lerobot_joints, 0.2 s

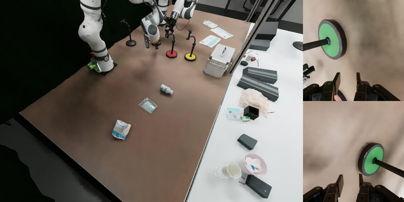R joints 29 19 25 -137 87 152 111, 250 -48 67, -25 65 -72, -53 53 66, 33. L joints 50 67 -62 -150 117 165 88, 263 158 62, -1 -67 -74, 30 71 -64, 33. Camera 816 -1084 765, -29 49 -82, 85 52 1
{"right_j1.pos": 28.6, "right_j2.pos": 19.3, "right_j3.pos": 24.8, "right_j4.pos": -137.1, "right_j5.pos": 87.3, "right_j6.pos": 151.8, "right_j7.pos": 110.7, "right_grip.pos": 37, "left_j1.pos": 50.4, "left_j2.pos": 66.6, "left_j3.pos": -62.1, "left_j4.pos": -149.8, "left_j5.pos": 116.6, "left_j6.pos": 165.5, "left_j7.pos": 88.4, "left_grip.pos": 37}

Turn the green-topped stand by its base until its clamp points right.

{"right_j1.pos": 31.5, "right_j2.pos": 19.5, "right_j3.pos": 28.0, "right_j4.pos": -136.6, "right_j5.pos": 96.4, "right_j6.pos": 155.4, "right_j7.pos": 122.9, "right_grip.pos": 37, "left_j1.pos": 44.6, "left_j2.pos": 66.0, "left_j3.pos": -66.7, "left_j4.pos": -148.7, "left_j5.pos": 104.1, "left_j6.pos": 159.8, "left_j7.pos": 84.3, "left_grip.pos": 36}
